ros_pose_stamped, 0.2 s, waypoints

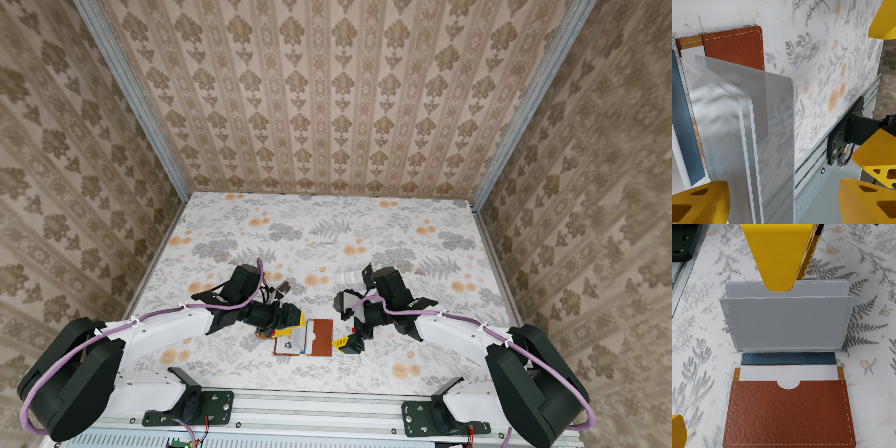R 183 -42 95, -3 86 -51, 100 2 -2, 92. L 176 63 86, -2 -82 -57, 0 -57 82, 48. Camera -116 -40 837, 65 1 -76, 3 -100 1
right_pose: {position: {x: 0.1827, y: -0.0419, z: 0.0948}, orientation: {x: -0.612, y: -0.618, z: -0.341, w: 0.358}}
right_gripper: {position: 0.0922}
left_pose: {position: {x: 0.1762, y: 0.0626, z: 0.0862}, orientation: {x: 0.886, y: -0.006, z: -0.010, w: 0.464}}
left_gripper: {position: 0.0478}

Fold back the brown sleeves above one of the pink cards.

right_pose: {position: {x: 0.1841, y: -0.0409, z: 0.0969}, orientation: {x: -0.610, y: -0.617, z: -0.344, w: 0.358}}
right_gripper: {position: 0.0932}
left_pose: {position: {x: 0.1813, y: 0.0604, z: 0.0858}, orientation: {x: 0.889, y: 0.002, z: -0.008, w: 0.457}}
left_gripper: {position: 0.0481}
